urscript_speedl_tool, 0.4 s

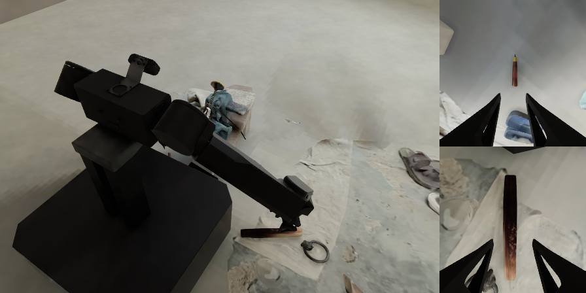R 259 1111 665, -44 90 0, -2 -1 100, 68. L -262 1123 1133, 2 99 -13, -99 0 -14, 43. Camera 1190, 1 70 71, 100 -1 0

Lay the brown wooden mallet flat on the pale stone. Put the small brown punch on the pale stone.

speedl(in_tool([-0.019, -0.010, 0.069, -0.01, 0.10, -0.01]), a=5) # right
rq_move(97) # right
speedl(in_tool([-0.008, -0.003, 0.055, 0.00, 0.00, 0.01]), a=5) # left
rq_move(165) # left
